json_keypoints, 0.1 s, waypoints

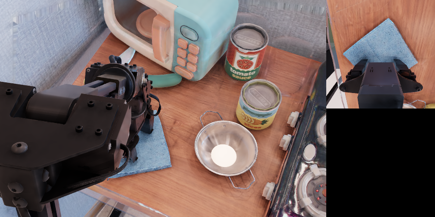R 282 56 21, 1 0 -100, 100 -5 1, 51. Camera -2 -101 585, 52 21 -83, 37 -93 0
{"arm": {"points": [281.1, 56.2, 140.7, 246.3, 58.1, 20.4, 317.7, 54.7, 21.0]}}

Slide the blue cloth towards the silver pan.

{"arm": {"points": [276.1, 14.7, 138.1, 240.1, 18.0, 18.2, 311.9, 11.0, 18.1]}}
